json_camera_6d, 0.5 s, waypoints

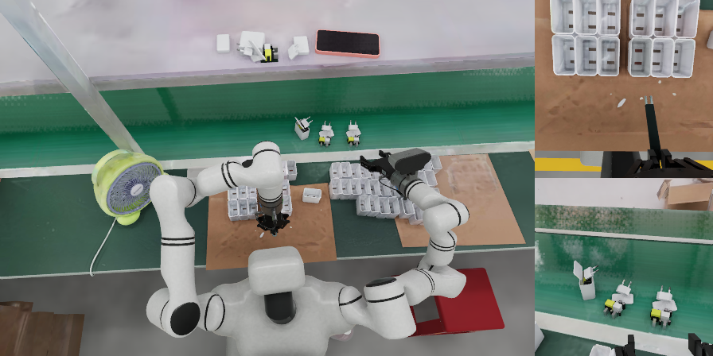R 334 -68 1001, -25 -47 85, 95 -27 14, 62. L 19 148 911, 5 55 83, 99 -13 2, 11. Camera 1038, -1 -42 -91
{"right": {"position": [0.334, -0.068, 1.001], "rotation": [-0.163, -0.843, -0.512, 0.953, -0.268, 0.139], "gripper": 0.062}, "left": {"position": [0.019, 0.148, 0.911], "rotation": [-0.122, -0.825, 0.552, 0.991, -0.130, 0.024], "gripper": 0.011}}

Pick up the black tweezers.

{"right": {"position": [0.334, -0.068, 1.001], "rotation": [-0.163, -0.843, -0.512, 0.953, -0.268, 0.139], "gripper": 0.062}, "left": {"position": [0.064, 0.085, 0.927], "rotation": [-0.415, -0.545, 0.728, 0.805, -0.593, 0.015], "gripper": 0.000}}
